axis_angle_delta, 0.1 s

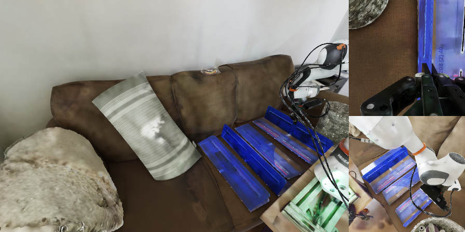R 358 -540 164, -30 -4 -95, 10 99 -7, 4. Camera 2 738 883, 68 -44 -59, -51 -86 5

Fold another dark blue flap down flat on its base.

position: -0.1 0.2 0.2; rotation: -0.87 0.49 0.02 0.7; gripper: 0.0
